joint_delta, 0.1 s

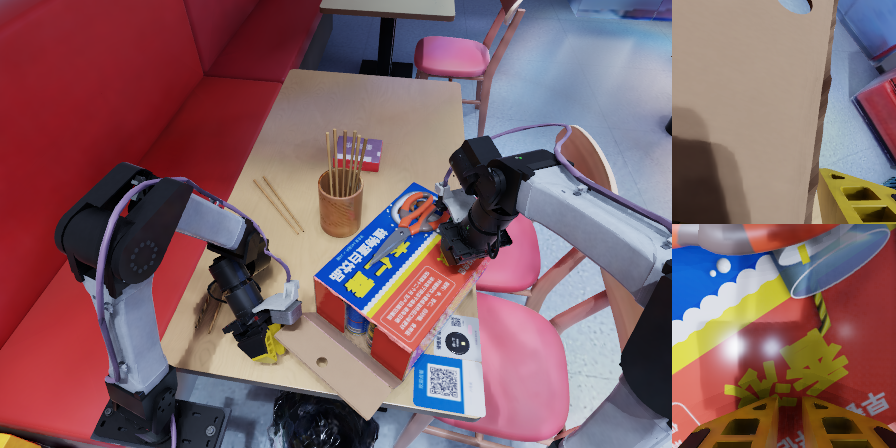R joints 26 98 83 -62 0 -1, 321 -150 151, 19 10 -98, 45 -89 0, 12. L joints -15 109 49 -62 45 92, 139 152 39, -55 -58 -60, -82 25 51, 25. Camera -122 -4 725, 64 11 -76, 16 -99 0

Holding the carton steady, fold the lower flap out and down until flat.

R503517486518496502499 L504509511498455485499
